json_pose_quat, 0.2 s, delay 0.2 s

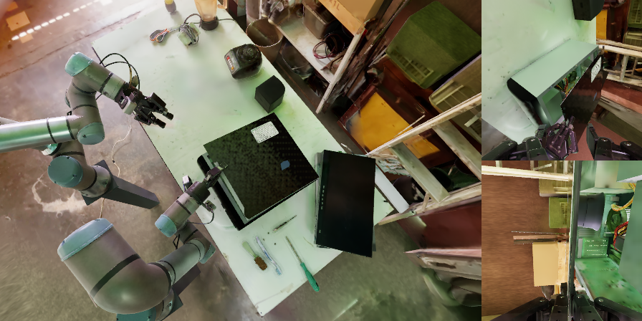R 531 -36 250, 95 28 -14, -14 -2 -99, 4. L 443 190 363, 42 -68 -59, 66 -21 72, 54. Camera 449 -277 1158, 16 23 -96, 83 -56 0
{"right": {"position": [0.531, -0.036, 0.250], "rotation": [0.529, -0.599, 0.460, -0.387], "gripper": 0.004}, "left": {"position": [0.443, 0.190, 0.363], "rotation": [0.451, 0.778, 0.437, 0.019], "gripper": 0.054}}

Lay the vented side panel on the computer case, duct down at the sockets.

{"right": {"position": [0.522, -0.037, 0.236], "rotation": [0.534, -0.605, 0.448, -0.386], "gripper": 0.000}, "left": {"rotation": [0.452, 0.778, 0.437, 0.020]}}
